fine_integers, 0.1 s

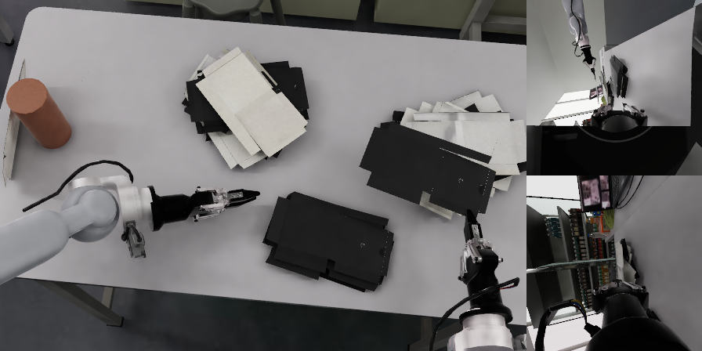R 510 -359 109, 97 12 -19, -20 5 -98, 0. L 512 17 49, 37 -90 -24, 1 26 -96, 27. Camera 141 -54 1117, 36 5 -93, 14 -99 0
51005,-35913,10874,-13600,12897,-9829,43,51168,1677,4934,-3139,22397,-17148,2671

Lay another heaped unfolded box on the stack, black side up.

47748,-33699,10924,-13652,12795,-9713,0,51698,2343,5226,-4235,21832,-16602,2700
